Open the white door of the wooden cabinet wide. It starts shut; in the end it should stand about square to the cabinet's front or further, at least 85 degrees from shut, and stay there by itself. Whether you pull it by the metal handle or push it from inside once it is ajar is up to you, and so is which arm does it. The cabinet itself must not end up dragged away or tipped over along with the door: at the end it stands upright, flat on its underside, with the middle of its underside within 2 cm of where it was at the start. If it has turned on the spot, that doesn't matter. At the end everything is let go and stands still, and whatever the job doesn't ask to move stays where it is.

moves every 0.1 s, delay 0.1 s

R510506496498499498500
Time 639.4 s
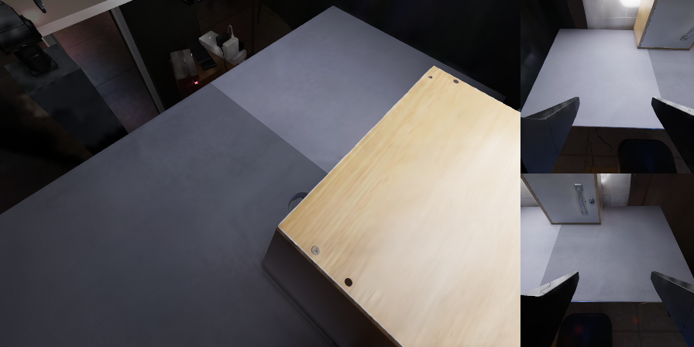C562 R424549325555565447430501428086 L512551415554567449432500427087

R519512492496499496500
R534521486494498493491
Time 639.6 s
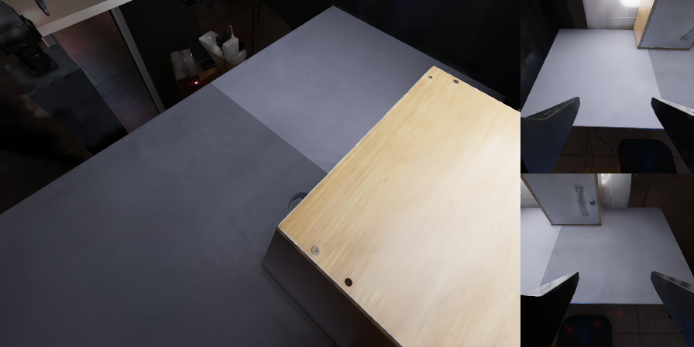C562 R427550324556563447431501428086 L512551415554567449432500427086

R544525483492498490491
R548529481491497489491
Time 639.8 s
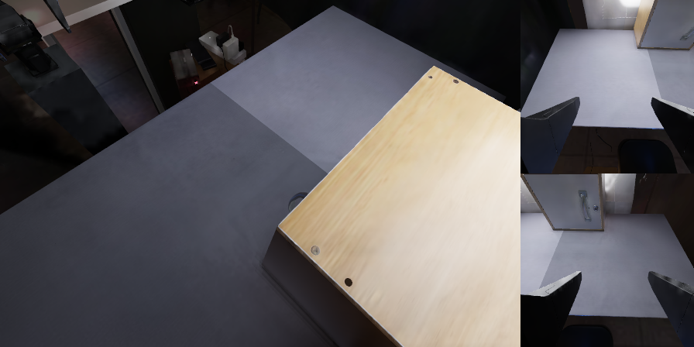C562 R434555321561557445432501426077 L512551415554567449432500427086

R548528481491497489500
R548527479491498489490
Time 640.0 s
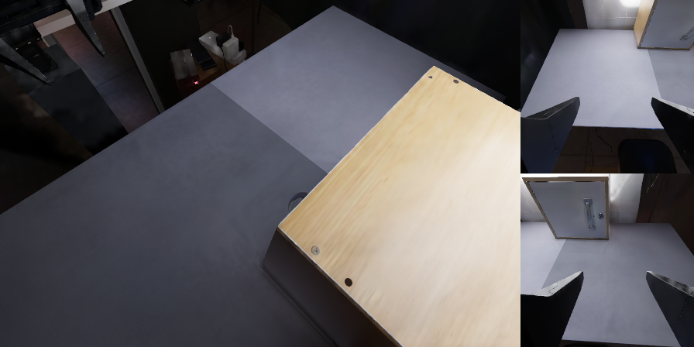C562 R444561318566549443434501425070 L512551415554567449432500427086

R549526480491497489500
R549525479491497489490
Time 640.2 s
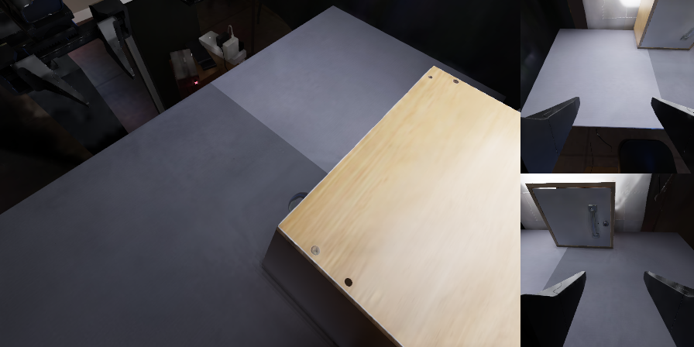C562 R454566314570540441436501424065 L512551415554567449432500427086

R548524479491497489500
R549523478491497489491
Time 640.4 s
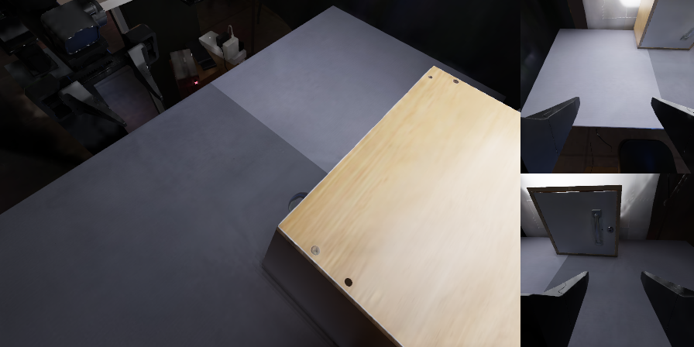C562 R464572309574531441437502422059 L512551415554567449432500427086

R550520477490497489500
R550518476490497489491
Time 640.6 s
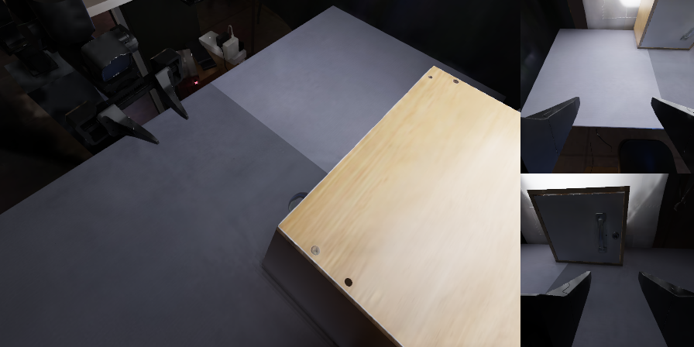C562 R474577305578521441439502421054 L512551415554567449432500427086

R550517475491497489500
R543511478492498491493
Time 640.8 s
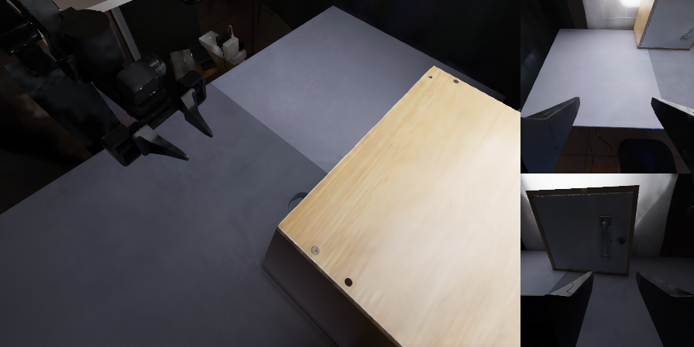C562 R484581300580511441441501420048 L512551415554567449432500427086

R535507480493498492500
R523503485495499494500
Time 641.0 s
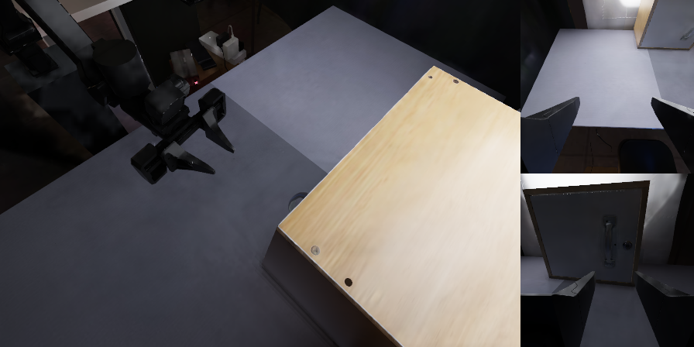C562 R492583296581504442442500419045 L512551415554567449432500427086

R515501490497499496500
R507501496
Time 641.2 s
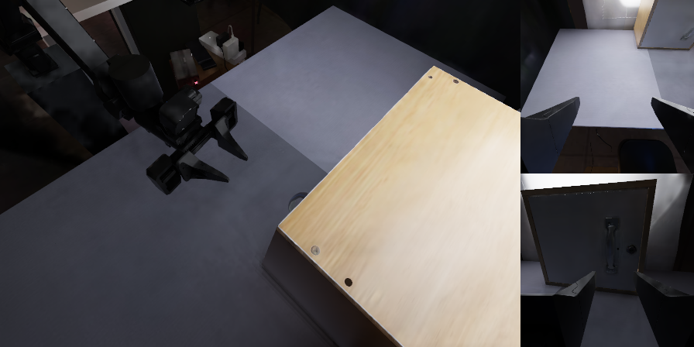C562 R497584294582499443443500418044 L512551415554567449432500427086

R502500498
hold
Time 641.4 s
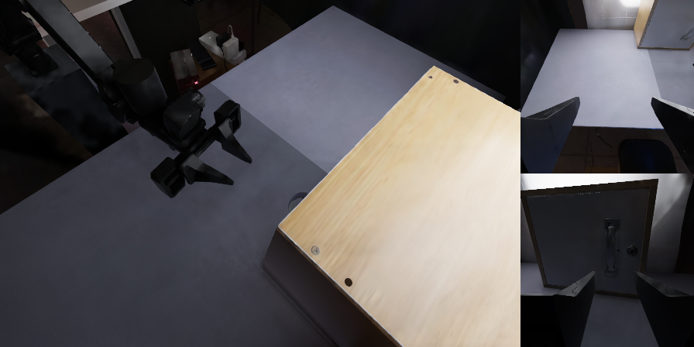C562 R498584293582497443443500418044 L512551415554567449432500427086

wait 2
R509498494
R517498489
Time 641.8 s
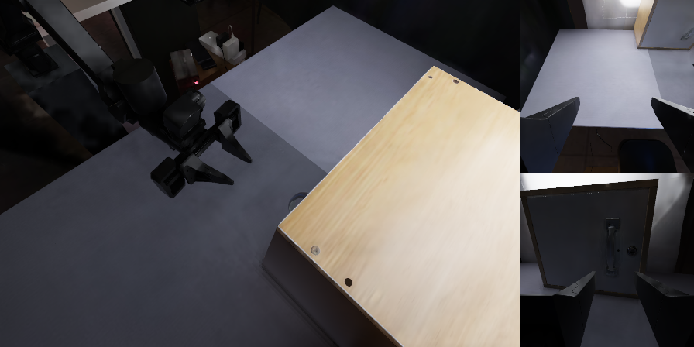C562 R499584292582497443443500418044 L512551415554567449432500427086

R526497483
R531498480
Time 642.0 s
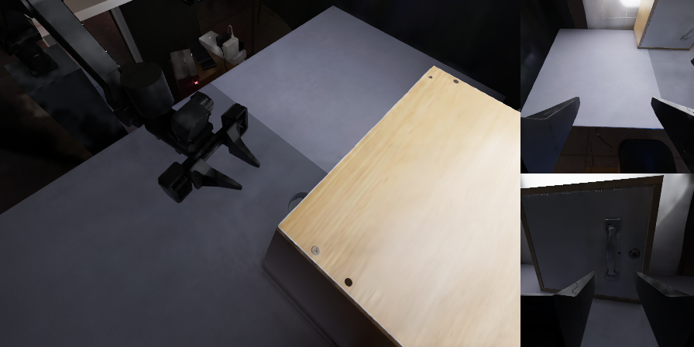C562 R503583290582497443443500418044 L512551415554567449432500427086

R532498480
R529499480
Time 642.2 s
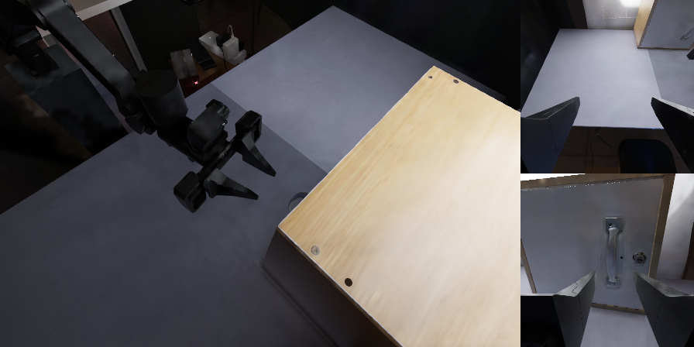C562 R509583286582497443443500418044 L512551415554567449432500427086

R523499484500500500495
R518499488500500500495
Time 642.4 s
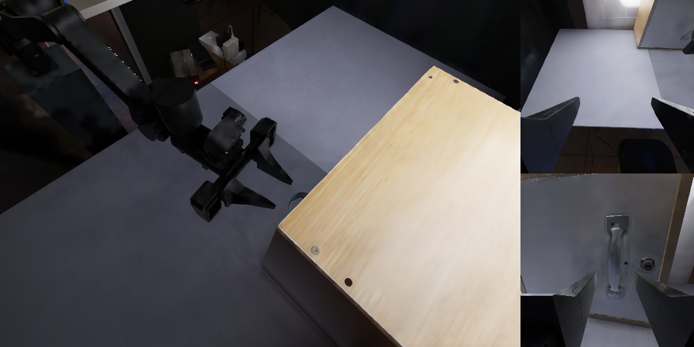C562 R515583282582497443443500418042 L512551415554567449432500427086

R510501493500500501490
R506502496501500501490
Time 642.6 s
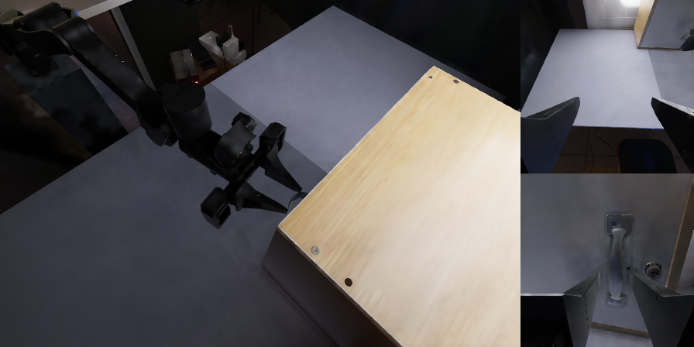C562 R518583280582497443443500418036 L512551415554567449432500427086

R503501498500500500490
R501502497500500500490
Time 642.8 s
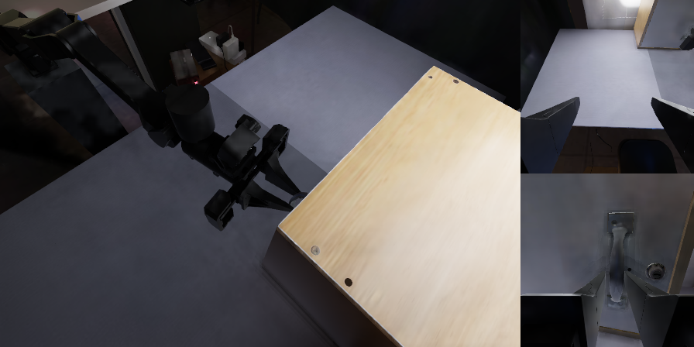C562 R519583280582498443443500418024 L512551415554567449432500427086

R501502499500500500490
R500500500500500500491
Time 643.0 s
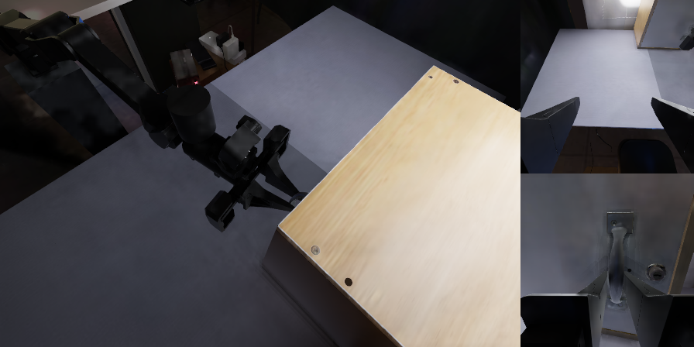C562 R519583279582498443443500418016 L512551415554567449432500427086

R500501500500500500492
R500501499500500500495
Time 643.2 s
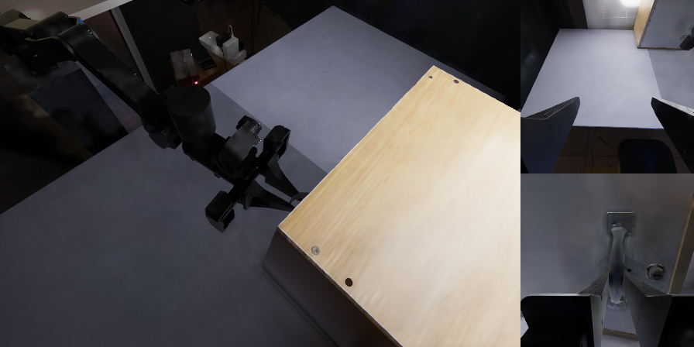C562 R519583279582497443443500418015 L512551415554567449432500427086

R500501500501500500495
R498501503500501501505
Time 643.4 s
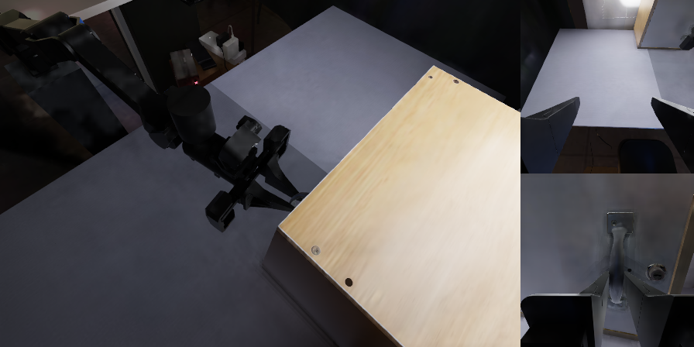C562 R519583279582497443443500418014 L512551415554567449432500427086

R496501506
R492501511500503500500
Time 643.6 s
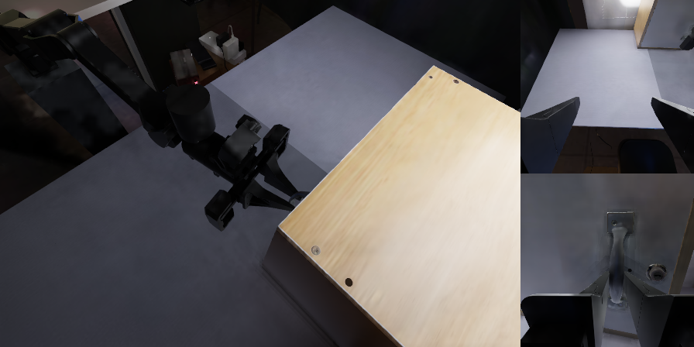C562 R519583280582498443443499418014 L512551415554567449432500427086

R489502516501505500500
R486502523500507500500
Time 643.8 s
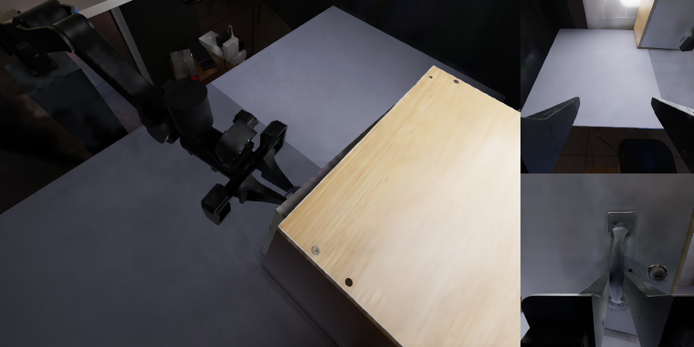C562 R517583282581498441441499419014 L512551415554567449432500427086

R485502528500507500500
R486503533500508500500
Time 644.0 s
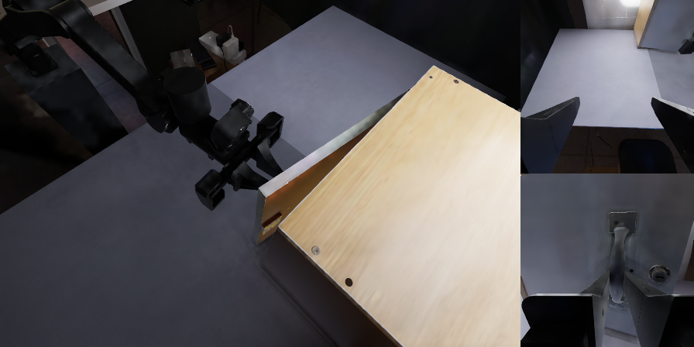C562 R514583287578498437437499422014 L512551415554567449432500427086

R488502536500509500500
R490502537500507500500
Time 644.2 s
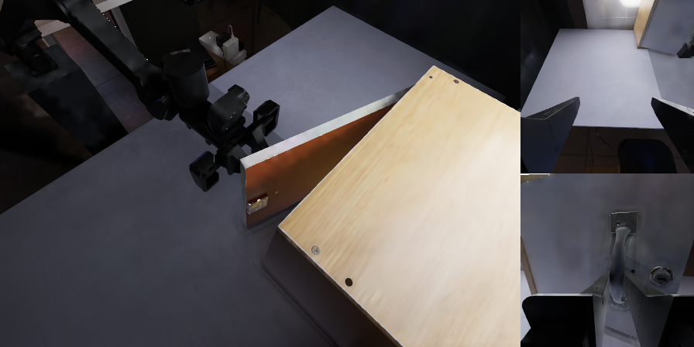C562 R511583294574497433433499426013 L512551415554567449432500427086

R493502537500504500500
R497502536500499500500
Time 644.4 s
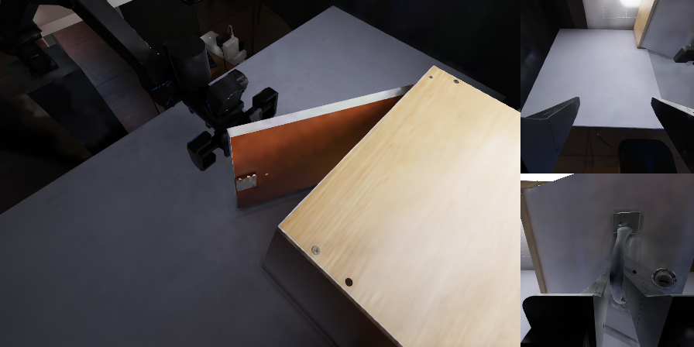C562 R510583302571497430430499429013 L512551415554567449432500427086

R499502535500496500500
R501500531500495500505
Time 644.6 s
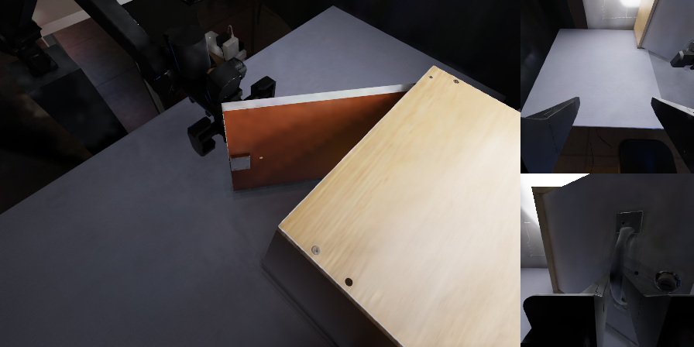C562 R509583309572497431431498428012 L512551415554567449432500427086

R503501527501495501500
R503500520500496500500
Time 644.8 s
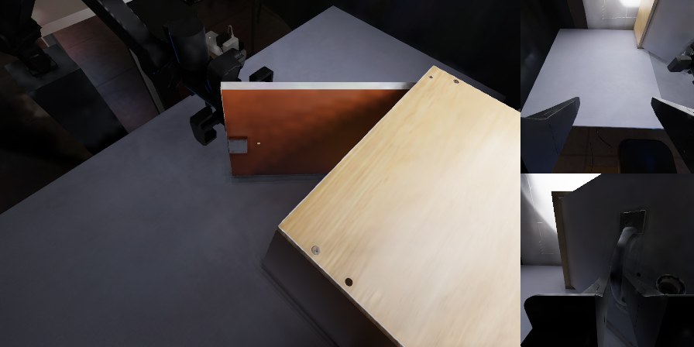C562 R509583315574497433433498426011 L512551415554567449432500427086

R503502515
R500500511501499500517
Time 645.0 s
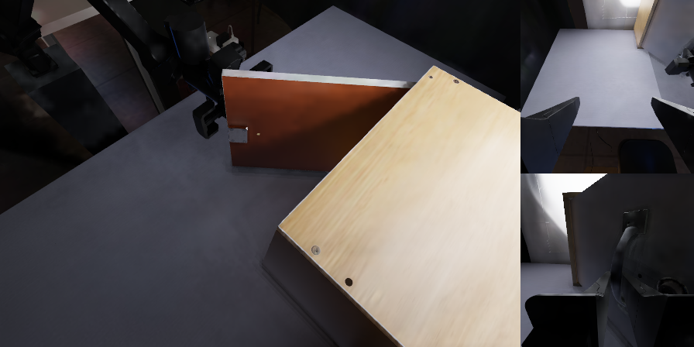C562 R510583319576497435435498424011 L512551415554567449432500427086

R497500508501499501517
R491500509501499501511
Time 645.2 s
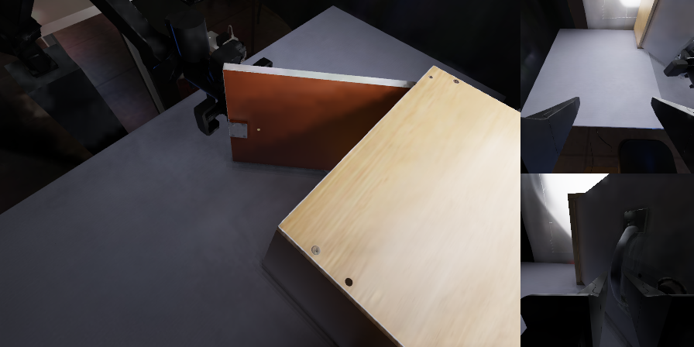C562 R510584321577498436436498423023 L512551415554567449432500427086

R488499512
R480499516500498500500
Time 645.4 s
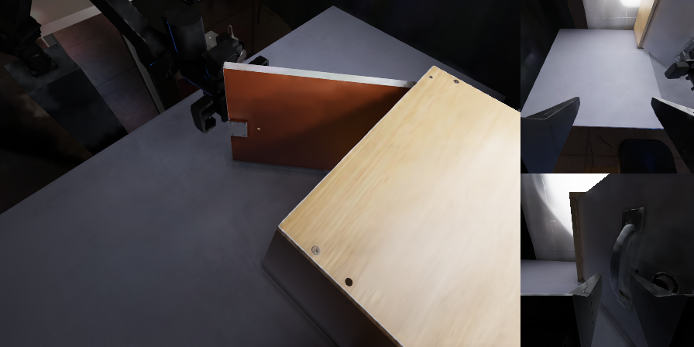C562 R508584323577499436436498423029 L512551415554567449432500427086

R474498519500496499500
R466499512500496499500
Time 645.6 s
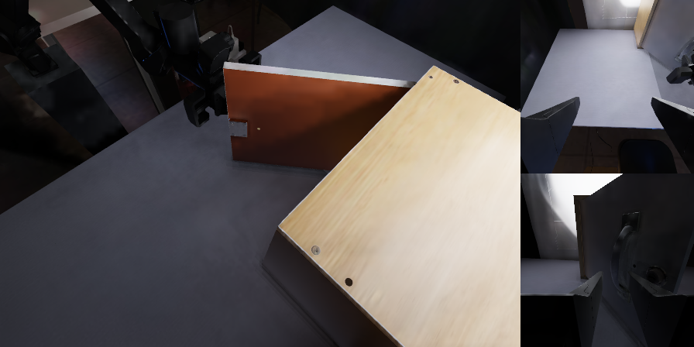C562 R504583326578499438438498422028 L512551415554567449432500427086

R463498507500495499500
R463499491500495500500
